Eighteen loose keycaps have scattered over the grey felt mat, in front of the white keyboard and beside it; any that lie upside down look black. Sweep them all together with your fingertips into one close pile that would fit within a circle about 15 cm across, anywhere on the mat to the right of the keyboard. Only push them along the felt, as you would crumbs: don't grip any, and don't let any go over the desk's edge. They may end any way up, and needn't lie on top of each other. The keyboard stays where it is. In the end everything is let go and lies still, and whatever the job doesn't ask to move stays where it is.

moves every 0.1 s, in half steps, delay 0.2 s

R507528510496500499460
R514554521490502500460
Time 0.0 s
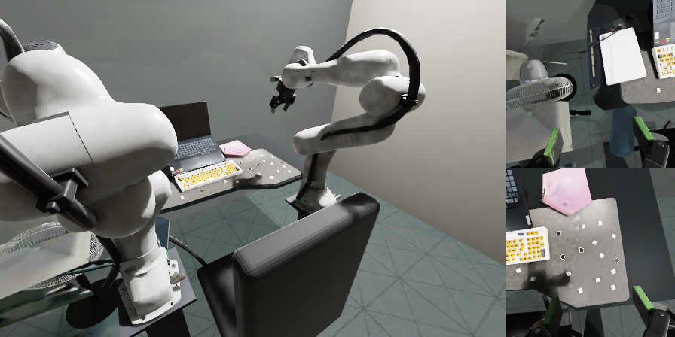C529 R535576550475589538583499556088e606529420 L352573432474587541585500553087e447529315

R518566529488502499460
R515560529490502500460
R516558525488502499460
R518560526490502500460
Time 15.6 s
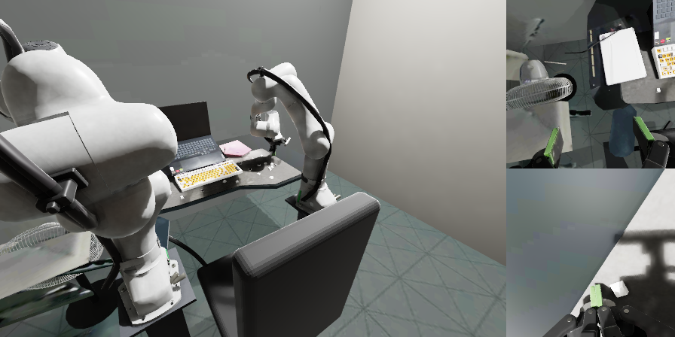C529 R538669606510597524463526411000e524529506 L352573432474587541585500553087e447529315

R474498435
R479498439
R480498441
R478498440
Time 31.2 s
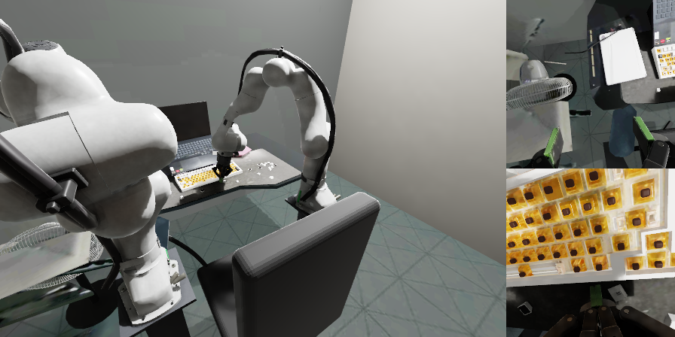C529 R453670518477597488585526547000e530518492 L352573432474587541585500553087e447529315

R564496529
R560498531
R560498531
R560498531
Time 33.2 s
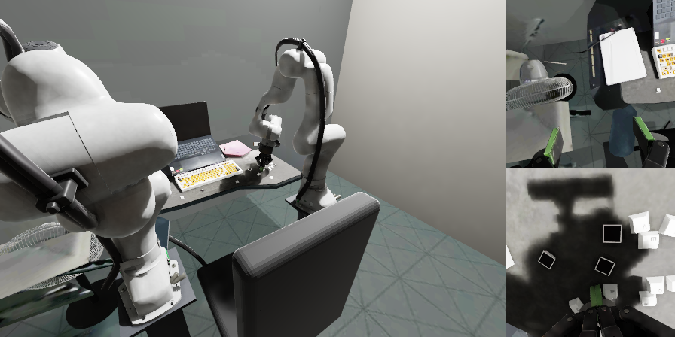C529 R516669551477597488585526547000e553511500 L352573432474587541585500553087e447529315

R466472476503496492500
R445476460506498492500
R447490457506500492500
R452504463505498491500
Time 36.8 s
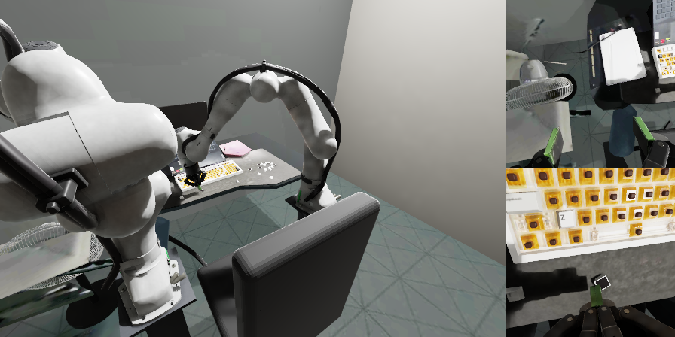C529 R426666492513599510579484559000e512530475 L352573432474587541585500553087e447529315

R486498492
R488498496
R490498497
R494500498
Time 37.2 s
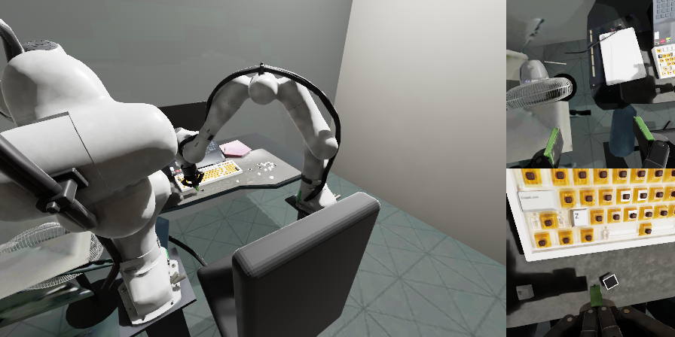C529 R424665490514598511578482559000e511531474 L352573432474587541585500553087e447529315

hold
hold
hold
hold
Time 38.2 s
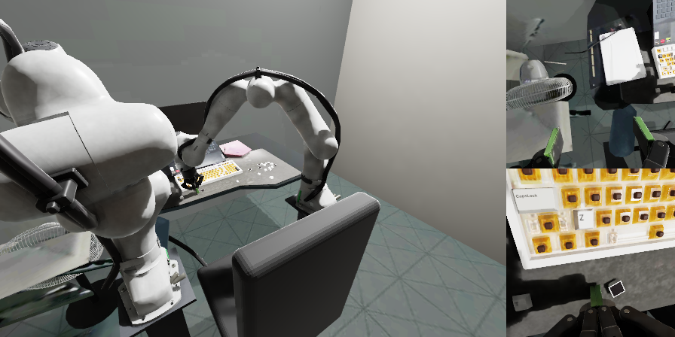C529 R425670492516598511578481559000e510532475 L352573432474587541585500553087e447529315

R559500541
R557500541
R558498540
R557498541
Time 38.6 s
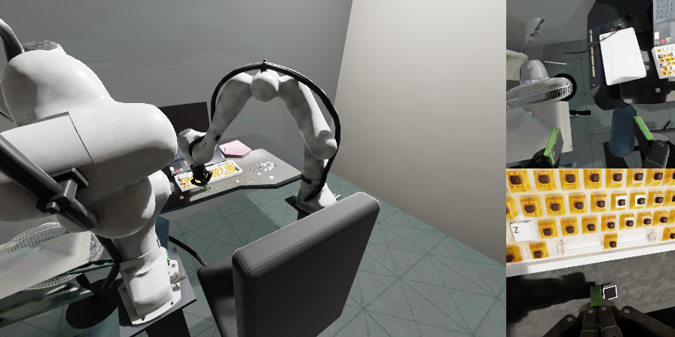C529 R437669500516598511579481559000e515527478 L352573432474587541585500553087e447529315

R556500538
R555498540
R556498538
R557498541
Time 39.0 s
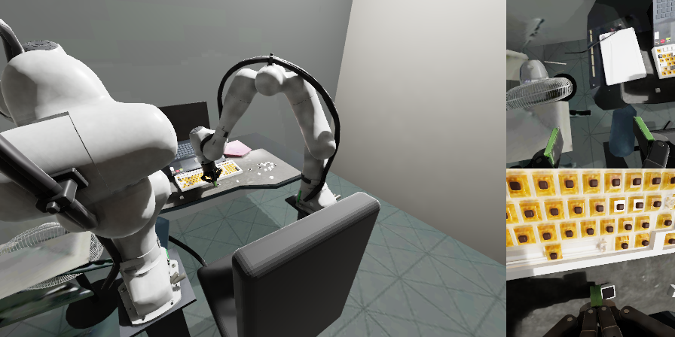C529 R450669510516598511579481559000e521522481 L352573432474587541585500553087e447529315

R557500541
R557500541
R556498538
R558498540
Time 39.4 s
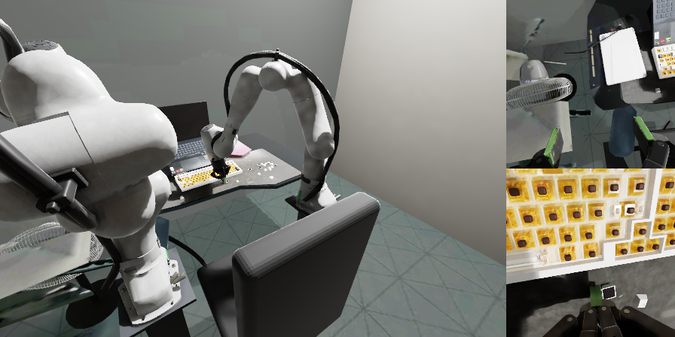C529 R460669518516598511579481559000e525519483 L352573432474587541585500553087e447529315

R555498540
R557500541
R555498540
R556498538
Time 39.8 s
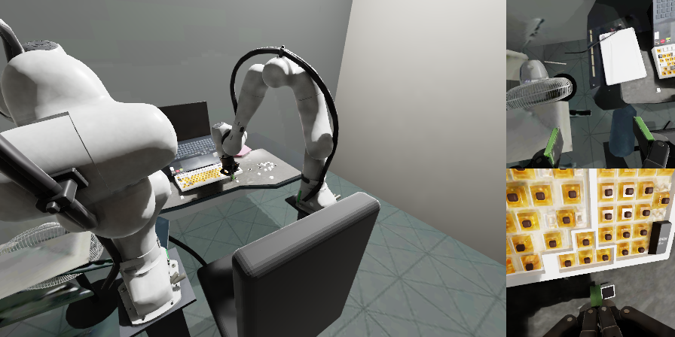C529 R472669527516598511579481559000e530516486 L352573432474587541585500553087e447529315

R555498540
R557500541
R557500541
R556498538
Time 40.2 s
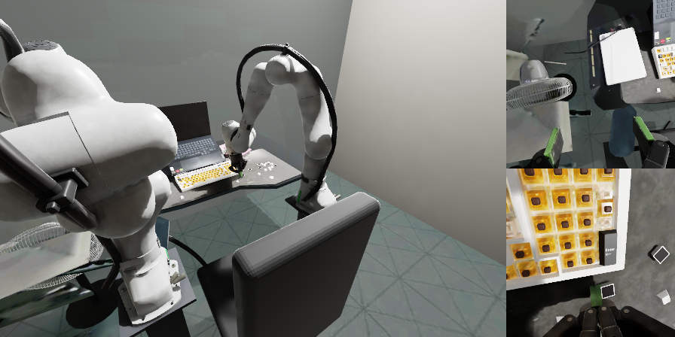C529 R485669537515598511579481559000e535514489 L352573432474587541585500553087e447529315

R556498538
R555498540
R555500540
R555498540
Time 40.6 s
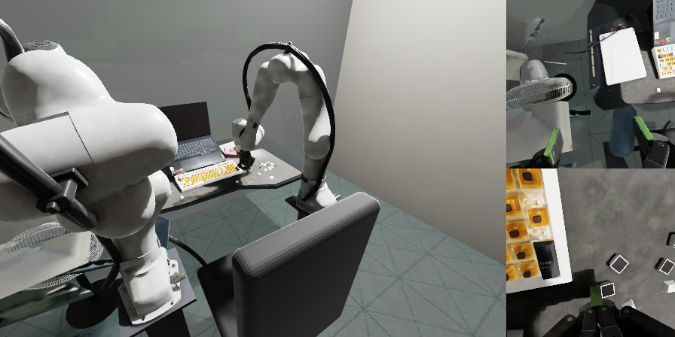C529 R496669545515598511579481559000e539513492 L352573432474587541585500553087e447529315

R555498540
R555498540
R555500537
R541500529
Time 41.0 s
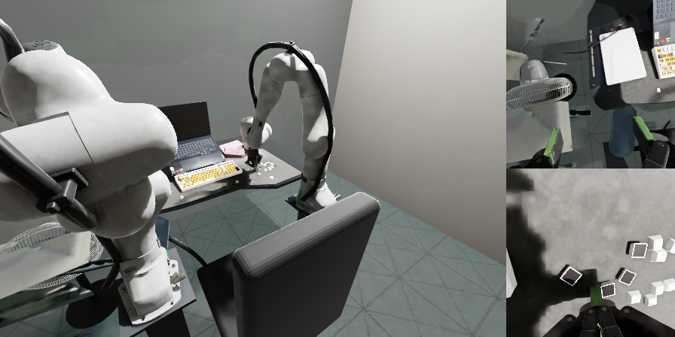C529 R508669554515598511579481559000e542513495 L352573432474587541585500553087e447529315

R531498522
R492484501500508500500
R460472487500514500500
R434476477500514500500
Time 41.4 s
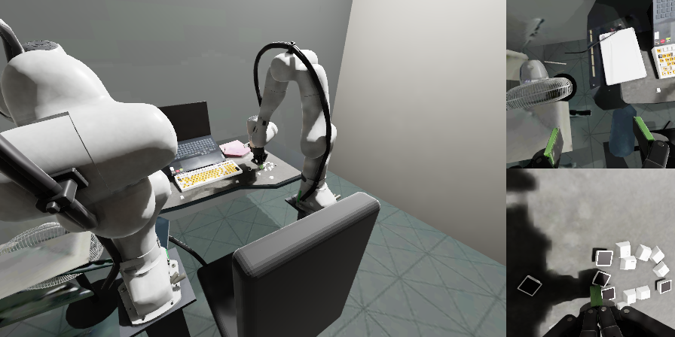C529 R513668558515598511580481557000e544512496 L352573432474587541585500553087e447529315

R431492477500514500500
R448504485498510499500
R451504488498508499500
R448500485500510500500
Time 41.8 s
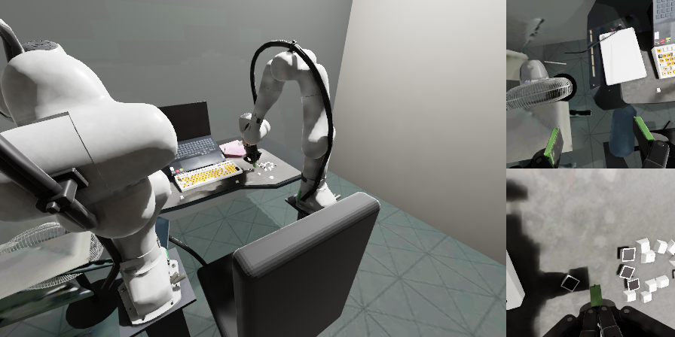C529 R500665554516598510585481549000e542512494 L352573432474587541585500553087e447529315

R443506482500512500500
R442514480498512499500
R468518493
R491520498
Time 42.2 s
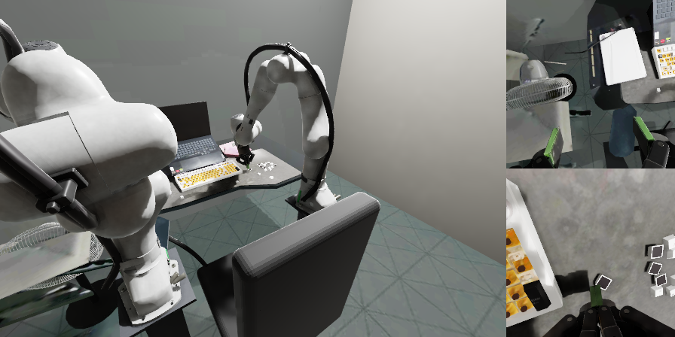C529 R489666551517598508589481542000e537515494 L352573432474587541585500553087e447529315

R520512507
R530506513
R550500523
R559498528
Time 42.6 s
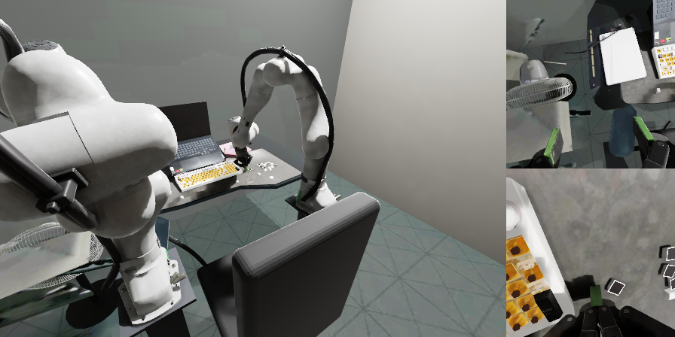C529 R490669552518598508589481542000e535516495 L352573432474587541585500553087e447529315

R565498530
R562498528
R535498514
R525498510
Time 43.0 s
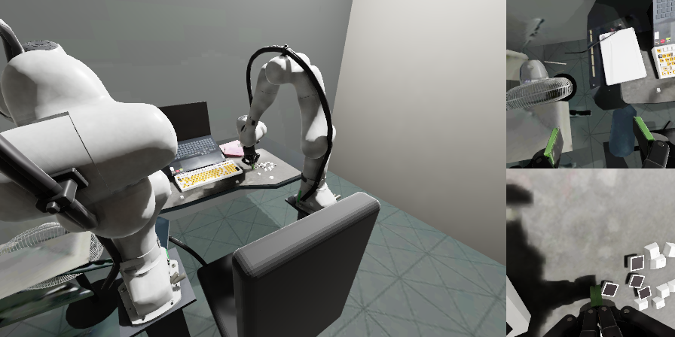C529 R503669558518598508589481541000e538515497 L352573432474587541585500553087e447529315

R527500511
R516462502498498503500
R487424487497496508500
R481436478496498505500
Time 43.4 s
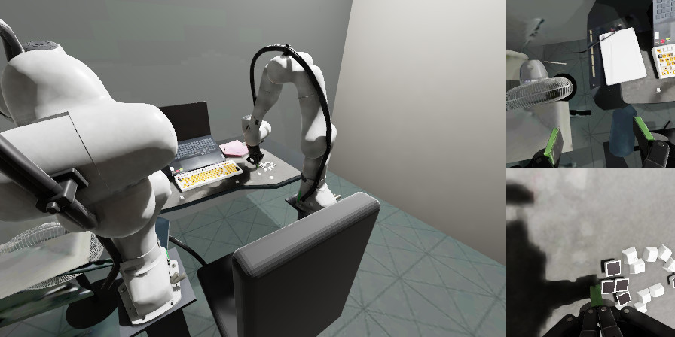C529 R508667561517598508589482542000e542513497 L352573432474587541585500553087e447529315

R499484489
R504518501
R498508503
R498494499
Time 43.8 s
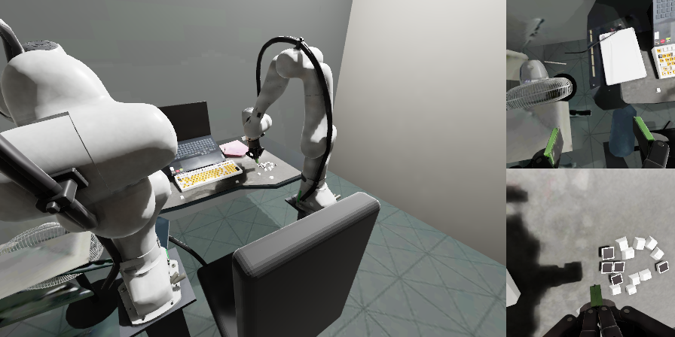C529 R506660559515599507589484543000e548510493 L352573432474587541585500553087e447529315

R500496497
hold
hold
hold
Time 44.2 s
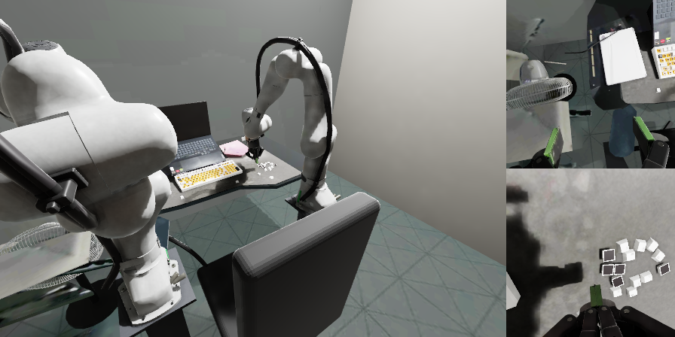C529 R506659559515599506589484543000e547510493 L352573432474587541585500553087e447529315

hold
R480502477499498502500
R459504455498498503500
R448504443498498506500
R455504450498498506500
R459504451495498506500
R455504450496498505500
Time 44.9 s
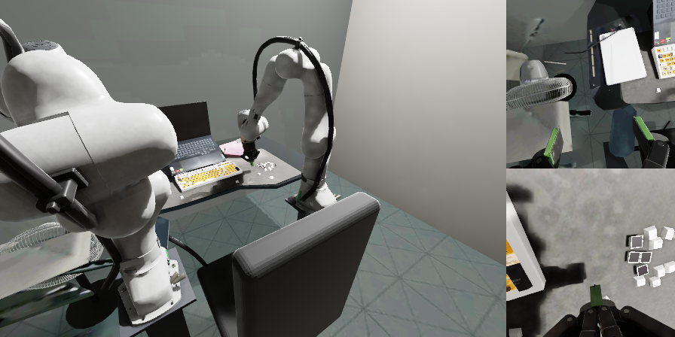C529 R497660549511599505588488545000e546510491 L352573432474587541585500553087e447529315

R448502453496498505500
R447504457498500506500
R448506460496500505500
R445506460496498505500
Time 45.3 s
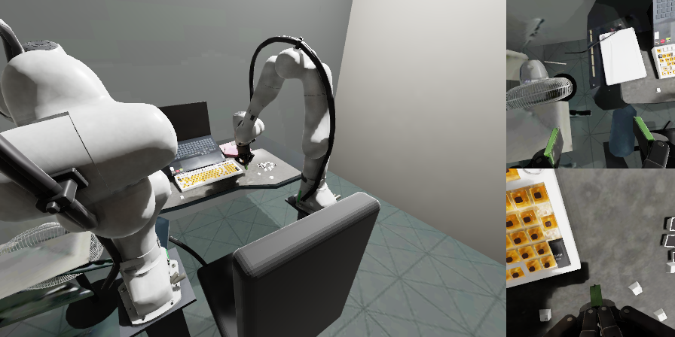C529 R486661538507600502588493547000e544510489 L352573432474587541585500553087e447529315

R442504460496498505500
R442504463496498505500
R444506462496498505500
R441506462498500506500
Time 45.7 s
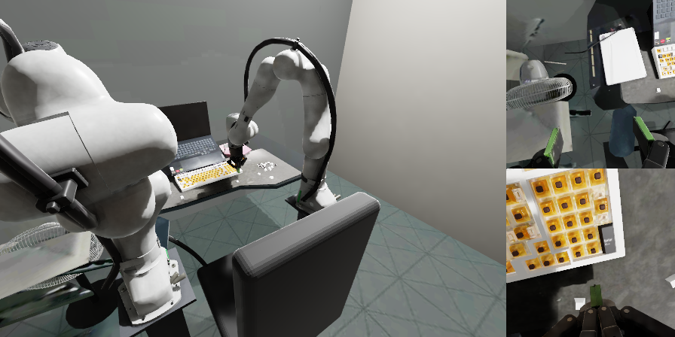C529 R473662528503600499587498549000e539512488 L352573432474587541585500553087e447529315

R444506462498500506500
R444506462496498505500
R442504463496498505500
R441504462496498505500
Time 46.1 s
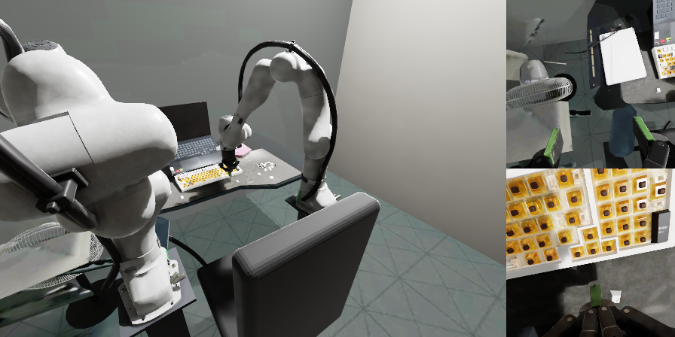C529 R463663521499600498587502550000e535514487 L352573432474587541585500553087e447529315

R445504460496498505500
R444504462496498505500
R442504463498500506500
R441506462498500506500
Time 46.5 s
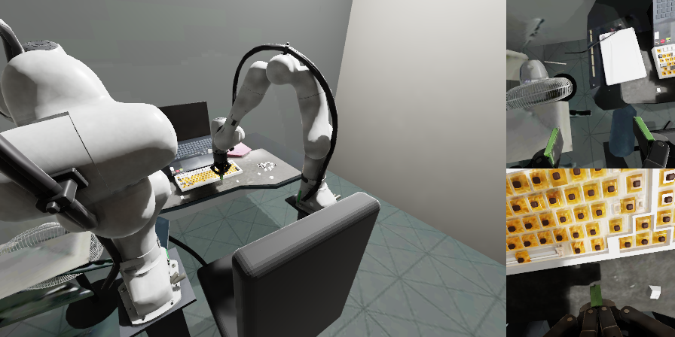C529 R451663512495600495585507552000e530516487 L352573432474587541585500553087e447529315

R441506462496498505500
R442506463496498505500
R441504462496498505500
R442504460496498505500
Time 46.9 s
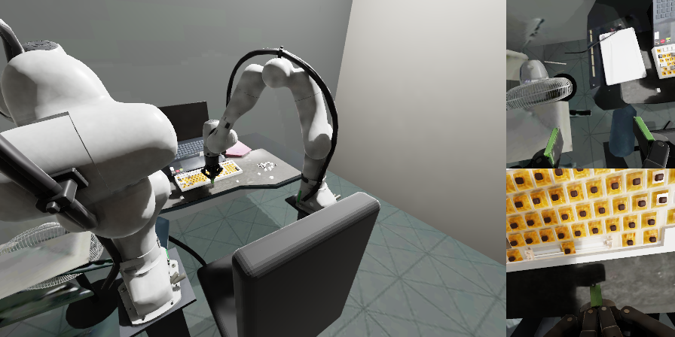C529 R437664503491599492584512553000e525520486 L352573432474587541585500553087e447529315

R442504460496498505500
R442506463498498506500
R442504460
R441504462498500506500
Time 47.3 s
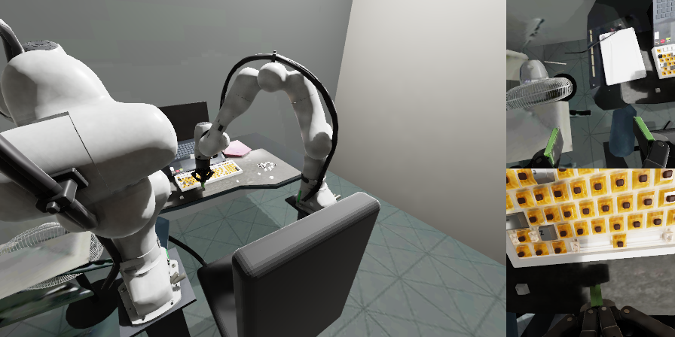C529 R427665495487599490583516554000e520524485 L352573432474587541585500553087e447529315

R442502463496498505500
R443502466496498505500
R441500462496498505500
R441500459498498506500
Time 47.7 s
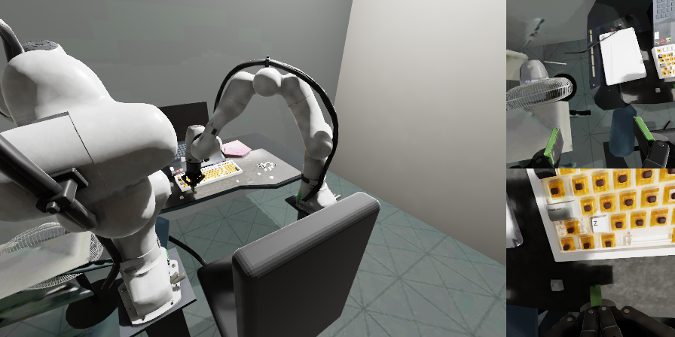C529 R415665487484598488581520555000e515528483 L352573432474587541585500553087e447529315

R444502462
R442508463498498503500
R442514463496498505500
R465518483
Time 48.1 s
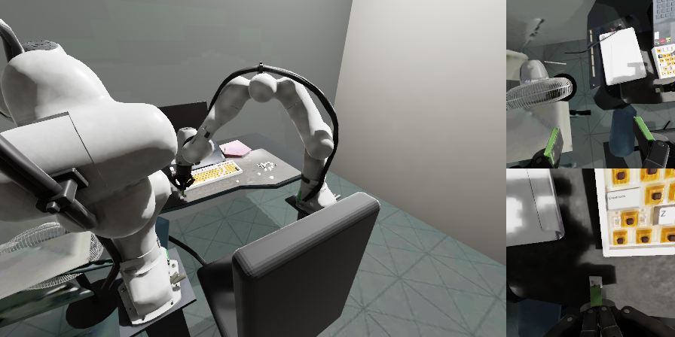C529 R403665477480597486580524556000e510534482 L352573432474587541585500553087e447529315

R490520497
R515510514
R526504522
R544498534
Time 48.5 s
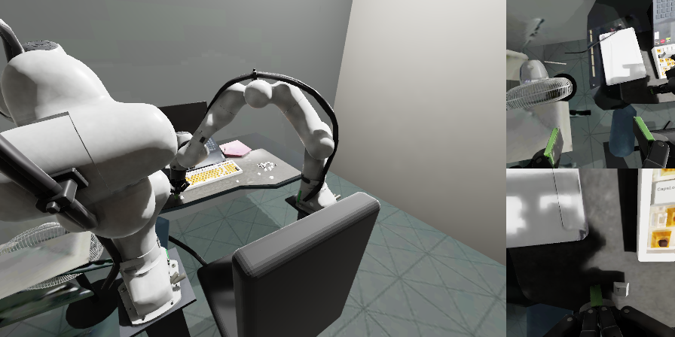C529 R399669475479597485579526555000e507537482 L352573432474587541585500553087e447529315

R555496537
R561496539
R559498538
R559498538
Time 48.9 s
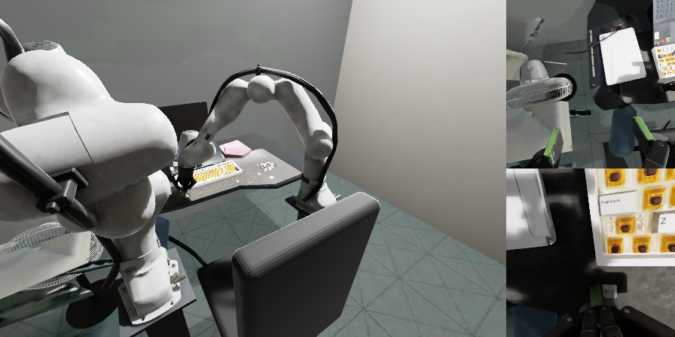C529 R411669484479597485579526555000e512532486 L352573432474587541585500553087e447529315

R558498537
R558498540
R556498538
R556498538
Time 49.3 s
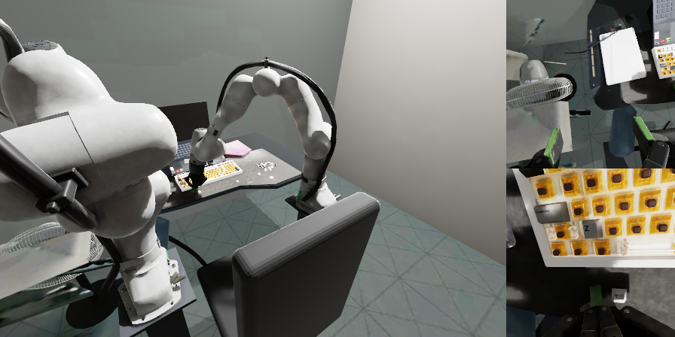C529 R422669492479597485579526555000e517528490 L352573432474587541585500553087e447529315

R558498537
R559496538
R558496540
R556496538
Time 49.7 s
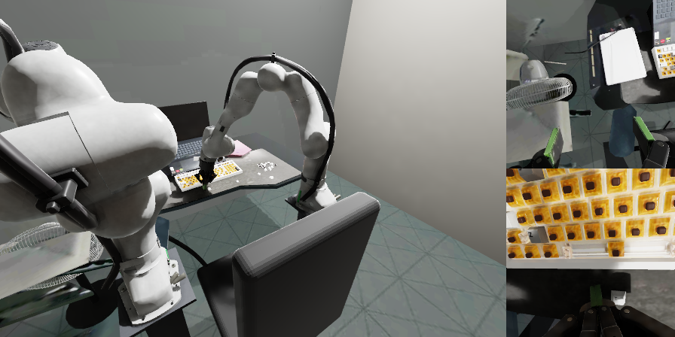C529 R434669500479597485579526555000e523524494 L352573432474587541585500553087e447529315

R555498537
R555498537
R558498540
R559498538
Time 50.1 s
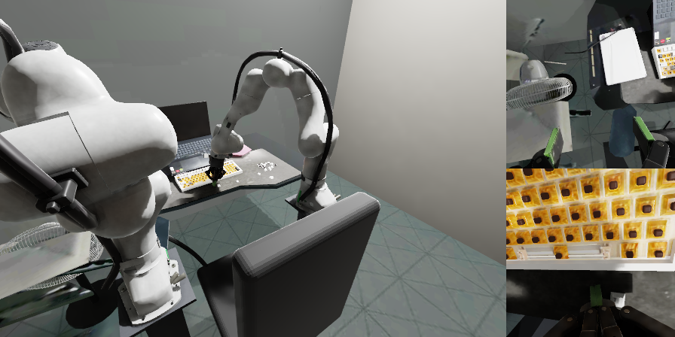C529 R446669509479597485579526555000e530520498 L352573432474587541585500553087e447529315

R558498537
R555498537
R555498537
R556498538
